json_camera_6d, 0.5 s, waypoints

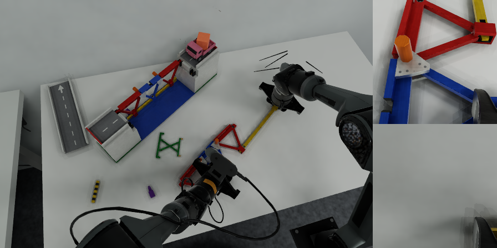R 302 -66 831, 20 20 96, 76 58 -29, 17. L 115 125 736, 51 -27 81, 76 59 -28, 20. Camera 740, 0 -43 -90
{"right": {"position": [0.302, -0.066, 0.831], "rotation": [0.616, -0.787, 0.037, 0.761, 0.582, -0.287], "gripper": 0.017}, "left": {"position": [0.115, 0.125, 0.736], "rotation": [0.400, -0.763, -0.508, 0.760, 0.586, -0.281], "gripper": 0.020}}

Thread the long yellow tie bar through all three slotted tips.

{"right": {"position": [0.294, -0.058, 0.830], "rotation": [0.619, -0.784, 0.039, 0.758, 0.585, -0.288], "gripper": 0.003}, "left": {"position": [0.115, 0.125, 0.736], "rotation": [0.401, -0.763, -0.507, 0.760, 0.586, -0.281], "gripper": 0.008}}
